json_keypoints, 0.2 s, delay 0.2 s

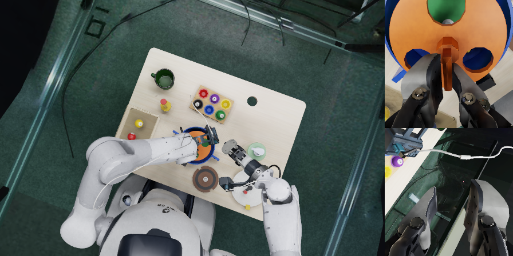R 405 -123 369, 36 79 -50, 21 45 87, 29. L 369 -9 128, 12 -14 -98, -79 -61 0, 8. Camera 334 -13 1535, 8 3 -100, 34 -94 0
{"right": {"points": [361.3, -217.6, 429.1, 399.6, -134.1, 348.0, 410.0, -112.1, 390.3]}, "left": {"points": [355.4, 8.4, 246.4, 358.2, -17.5, 128.4, 380.5, -0.1, 128.5]}}

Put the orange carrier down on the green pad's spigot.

{"right": {"points": [361.3, -217.4, 429.2, 399.4, -134.1, 347.8, 410.1, -111.6, 391.1]}, "left": {"points": [356.1, 9.7, 206.8, 362.3, -13.7, 88.8, 378.1, -1.4, 88.9]}}
